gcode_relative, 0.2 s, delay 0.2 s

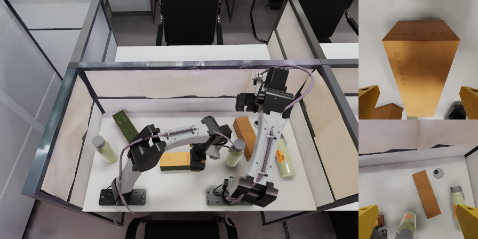R 268 -301 328, 54 -8 -83, -11 -99 2, 94. L 161 -77 88, 0 25 -97, -100 -3 0, 94. Camera -190 -33 992, 51 2 -86, 0 -100 -2

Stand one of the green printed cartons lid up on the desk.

T2 G91 G1 X-0.9 Y3.7 Z-13.6
